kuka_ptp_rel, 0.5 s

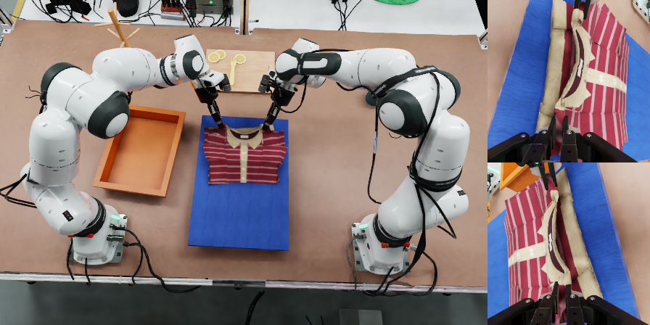R joints 18 28 18 -109 32 118 -60, 382 -91 125, -52 37 -77, 79 -13 -59, 12. L joints -46 29 12 -107 -44 112 65, 384 88 123, -51 -36 -78, -79 -16 59, 12. Camera -276 0 1282, 40 -1 -92, 3 -100 2

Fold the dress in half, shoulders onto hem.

R: PTP_REL {A1 0.15, A2 0.31, A3 -0.12, A4 0.45, A5 -0.27, A6 -0.16, A7 0.08}
R: GRIP(31.1)
L: PTP_REL {A1 0.00, A2 -0.13, A3 0.02, A4 -0.03, A5 0.05, A6 -0.11, A7 -0.06}
L: GRIP(30.8)
